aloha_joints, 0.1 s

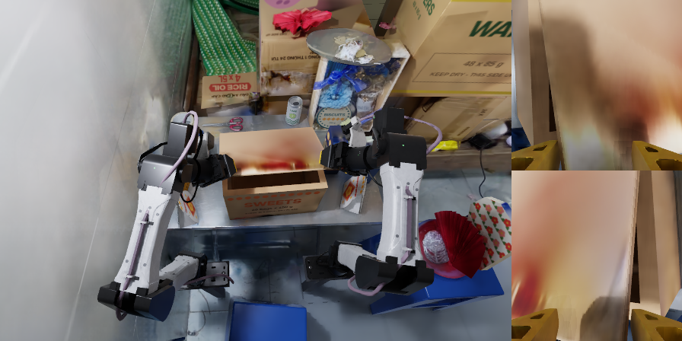R joints -11 68 86 -86 -33 4, 229 -183 295, 41 48 -78, -2 -85 -53, 41. L joints -15 65 82 -76 22 -29, 221 109 290, 38 -48 -79, 4 -85 53, 40. Camera -141 39 927, 49 -2 -87, -6 -100 -1
[-0.255, 1.128, 1.428, -1.320, 0.381, -0.508, 0.43, -0.200, 1.189, 1.503, -1.509, -0.577, 0.063, 0.43]

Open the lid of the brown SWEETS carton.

[-0.255, 1.129, 1.429, -1.321, 0.381, -0.508, 0.44, -0.201, 1.204, 1.497, -1.517, -0.574, 0.047, 0.43]
